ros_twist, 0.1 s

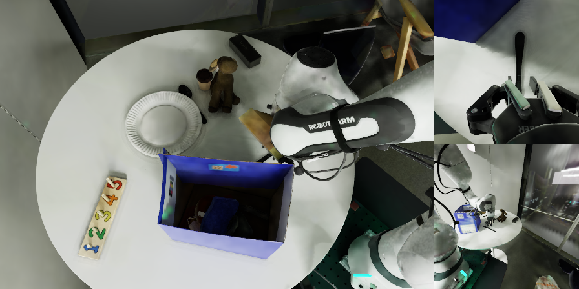R 387 25 35, -1 11 -99, 100 -7 -2, 42. Camera 210 384 805, 34 -30 -89, -66 -76 1

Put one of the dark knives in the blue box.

twist: {linear: {x: -0.005, y: 0.002, z: -0.029}, angular: {x: 0.00, y: 0.00, z: 0.00}}
gripper: {position: 0.042}
